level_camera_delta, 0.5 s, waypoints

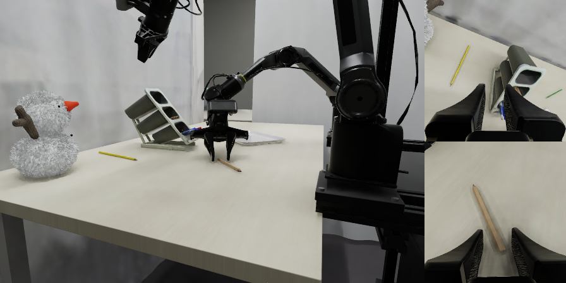R 23 161 692, 3 63 -78, -100 0 -5, 34. L -173 -100 714, -45 73 51, 23 -46 86, 24. Camera 181, 0 18 98, 100 0 0

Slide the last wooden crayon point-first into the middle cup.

R499513500501501500485 L500500500500500500499
